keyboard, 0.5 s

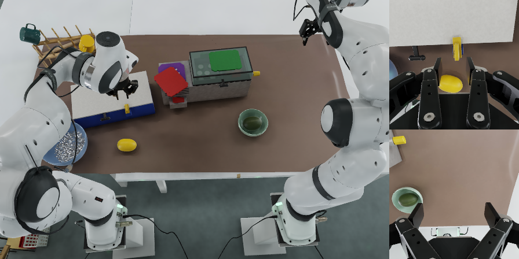R 465 811 767, 3 99 -11, 100 -3 1, 87. L -291 953 624, -11 99 6, 98 10 19, 36. Camera 1163, 0 90 44, 100 0 0

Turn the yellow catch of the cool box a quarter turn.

L> a6 f25 k2 q2 l2 x1
